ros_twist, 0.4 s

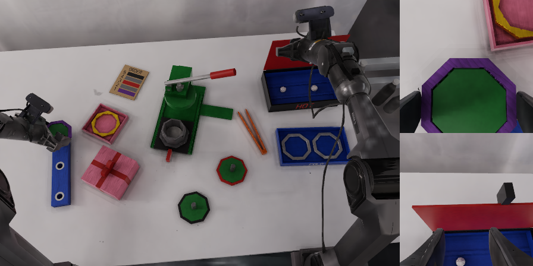R 528 -301 216, 73 -4 -68, 0 -100 6, 37. L 404 383 55, 32 -27 -91, -63 -78 1, 81. Camera -3 0 860, 42 -3 -91, -7 -100 0

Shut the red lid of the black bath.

right_twist: {linear: {x: 0.097, y: -0.084, z: 0.034}, angular: {x: 0.10, y: -0.05, z: 0.04}}
right_gripper: {position: 0.036}
left_twist: {linear: {x: 0.002, y: 0.001, z: 0.020}, angular: {x: 0.00, y: 0.00, z: 0.00}}
left_gripper: {position: 0.070}
